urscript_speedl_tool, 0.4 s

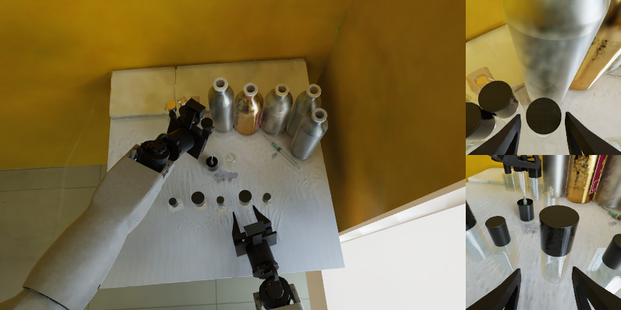R 33 846 155, -29 31 91, 95 0 31, 51. L -73 799 378, 47 59 66, 82 0 -58, 43. Base. Camera 889, 0 94 35, 100 0 0

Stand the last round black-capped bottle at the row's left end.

speedl(in_tool([-0.003, -0.001, -0.014, 0.00, 0.00, 0.00]), a=5) # right
rq_move(109) # right
speedl(in_tool([0.000, -0.001, 0.008, 0.00, 0.00, 0.00]), a=5) # left
rq_move(134) # left
set_base([0.000, 0.000, 0.000])
